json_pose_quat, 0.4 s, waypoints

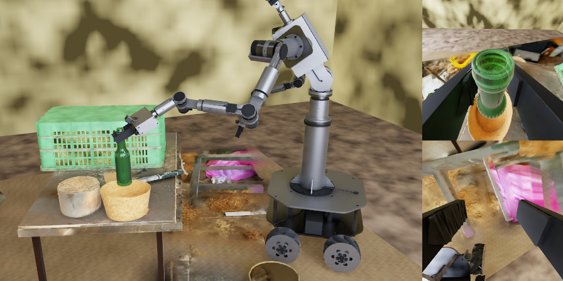R 528 -412 -47, 34 0 -94, 0 -100 0, 72. L 788 826 329, 72 52 -46, 59 -81 0, 35. Base. Camera 43 2259 890, 23 -91 -34, -97 -25 0
{"right": {"position": [0.528, -0.412, -0.047], "rotation": [0.002, 0.985, 0.001, 0.171], "gripper": 0.072}, "left": {"position": [0.788, 0.826, 0.329], "rotation": [0.160, -0.813, -0.264, -0.493], "gripper": 0.035}, "base": [0.000, 0.000, 0.000]}

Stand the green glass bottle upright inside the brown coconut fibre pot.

{"right": {"position": [0.529, -0.412, -0.047], "rotation": [0.001, 0.985, 0.002, 0.172]}, "left": {"position": [0.785, 0.836, 0.259], "rotation": [0.164, -0.812, -0.272, -0.489], "gripper": 0.000}}
